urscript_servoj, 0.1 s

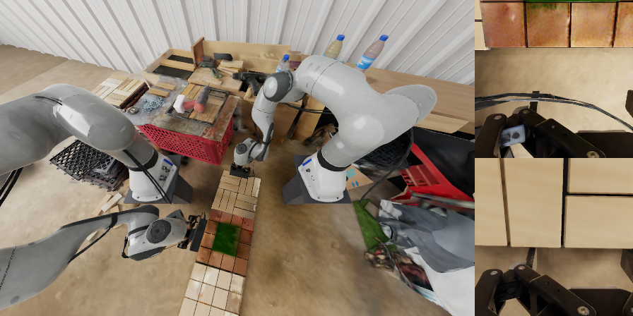R joints 30 92 20 -96 -110 160 156, 141 -22 10, -3 1 -100, 24 97 0, 88. L joints -33 -72 -151 -134 -129 147 -144, -263 242 161, -1 -4 -100, -97 23 0, 88. Camera -261 1 987, 48 0 -88, 0 -100 0
servoj([0.5240, 1.6135, 0.3435, -1.6719, -1.9194, 2.7963, 2.7166]) # right
rq_move(0) # right
servoj([-0.5760, -1.2516, -2.6321, -2.3329, -2.2478, 2.5640, -2.5192]) # left
rq_move(0) # left

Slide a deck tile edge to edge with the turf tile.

servoj([0.5271, 1.6184, 0.3489, -1.6759, -1.9188, 2.7972, 2.7184]) # right
